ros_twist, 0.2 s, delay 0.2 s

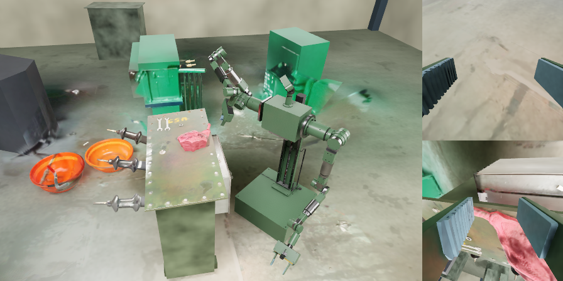R 360 -330 100, 4 -37 -93, 63 73 -26, 46. L 641 407 -550, 75 1 -66, -2 -100 -4, 86. Base. Head -43 36. Camera 1687 804 1218, -59 -55 -59, -68 73 0

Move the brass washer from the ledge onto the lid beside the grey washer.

right_twist: {linear: {x: 0.335, y: 0.244, z: -0.270}, angular: {x: 0.61, y: -0.13, z: 0.01}}
right_gripper: {position: 0.046}
left_twist: {linear: {x: 0.000, y: 0.000, z: 0.000}, angular: {x: 0.00, y: 0.00, z: 0.00}}
left_gripper: {position: 0.086}
cmd_vel: {linear: {x: 0.000, y: 0.000}, angular: {z: -0.01}}
head: {pan: 0.00, tilt: 0.00}
